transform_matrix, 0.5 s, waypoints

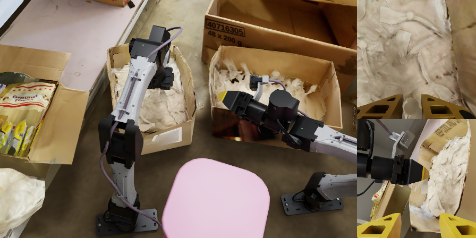R 255 -23 306, 66 74 -14, 29 -42 -86, 32. L 367 159 238, 24 -13 -96, -21 -98 8, 14. Camera -310 177 1145, 51 -6 -86, -11 -99 0
right matrix: 0.692 0.293 0.659 0.255 -0.525 -0.422 0.739 -0.023 0.495 -0.858 -0.138 0.306; gripper: 0.032
left matrix: 0.949 -0.208 0.238 0.367 -0.182 -0.975 -0.127 0.159 0.259 0.077 -0.963 0.238; gripper: 0.014

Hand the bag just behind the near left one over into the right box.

right matrix: 0.675 0.305 0.672 0.263 -0.617 -0.266 0.741 0.033 0.404 -0.915 0.009 0.292
left matrix: 0.913 -0.105 0.394 0.351 -0.012 -0.973 -0.232 0.124 0.408 0.208 -0.889 0.303; gripper: 0.008
